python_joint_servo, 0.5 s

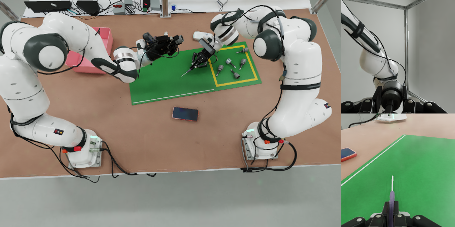R joints 20 47 -3 -98 62 101 -145, 462 -156 47, -52 72 -46, 82 57 -3, 10. L joints -19 30 -21 -125 -133 87 74, 417 -42 359, 7 -86 50, -1 50 86, 32. Camera -174 26 1018, 31 -2 -95, -4 -100 1
right.servo_j([0.346, 0.826, -0.054, -1.712, 1.074, 1.766, -2.534])
right.gripper.move(0.010)
left.servo_j([-0.328, 0.515, -0.375, -2.174, -2.316, 1.511, 1.290])
left.gripper.move(0.032)

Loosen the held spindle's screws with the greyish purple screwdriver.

right.servo_j([0.328, 0.887, -0.052, -1.658, 1.065, 1.747, -2.582])
right.gripper.move(0.000)
left.servo_j([-0.345, 0.528, -0.387, -2.176, -2.407, 1.484, 1.386])
left.gripper.move(0.000)
